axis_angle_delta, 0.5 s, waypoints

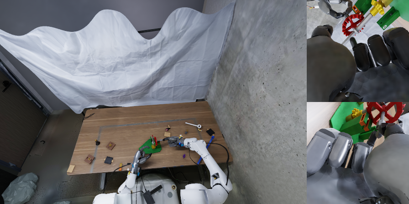R 499 -124 132, -14 99 -5, -33 0 94, 7, tips -63 -157 216, -64 -172 216, -31 -144 124, -10 -148 121, 4 -150 111. L 402 1 130, 33 -94 -4, 94 33 -1, 43, tips -54 135 228, -53 188 229, -23 143 133, -4 147 129, 11 154 117. Camera -90 -40 1311, 67 -1 -75, -6 -100 -3

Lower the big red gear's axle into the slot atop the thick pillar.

right position: 0.1 0.0 -1.4; rotation: 0.96 -0.10 -0.26 0.4; gripper: 0.0; thumb: 0.0 0.0 0.0; ring: 0.0 0.0 0.0; little: 0.0 0.0 0.0
left position: 0.0 0.0 0.0; rotation: 0.30 0.93 0.20 0.1; gripper: 4.5; thumb: 0.0 0.1 0.0; index: 0.0 -0.1 0.0; little: 0.0 0.0 0.0
